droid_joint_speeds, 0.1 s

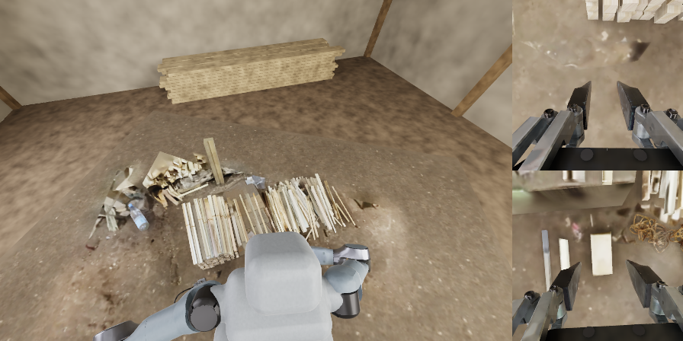R joints -31 53 -55 106 99 -26 64, 310 -63 123, 25 8 -96, 29 -96 0, 53. L joints 111 -22 -1 -115 -78 -10 -40, 144 369 111, 40 13 -91, 29 -96 0, 29. Camera -67 44 1472, 63 -2 -78, -7 -100 -3

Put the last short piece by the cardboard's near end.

done
